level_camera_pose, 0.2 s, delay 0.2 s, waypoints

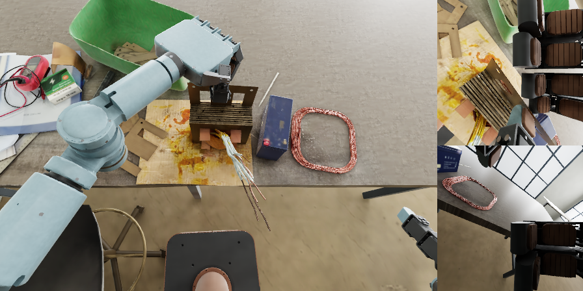R 402 385 13, -4 60 80, -100 0 -4, 145, tips -79 -43 124, -125 -204 91, -101 -217 86, -14 -82 62, 5 -92 53. L 13 382 290, -2 99 -11, 29 11 95, 0, tips -72 85 98, -66 99 98, -37 87 75, -12 83 62, 8 92 54. Camera 562, 2 93 37, 100 -2 0
R600596253496560580400500496145t500500500i500500500m500500500r500500500l500500500 L503595322498599489529511595000t500500500i500500500m500500500r500500500l500500500

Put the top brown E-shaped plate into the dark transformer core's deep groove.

L503596322498599488528512595000m500499499r500500499l500500499
